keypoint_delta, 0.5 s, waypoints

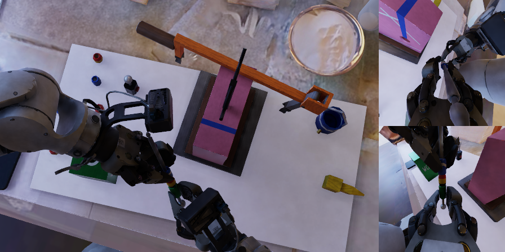R -24 791 38, -68 30 67, 73 19 66, 17. L -40 737 68, 74 60 -29, 7 -50 -86, 15. Camera 864, 0 98 20, 100 0 0

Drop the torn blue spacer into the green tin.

R500500500512503511488497489 L495479513499507512501492486
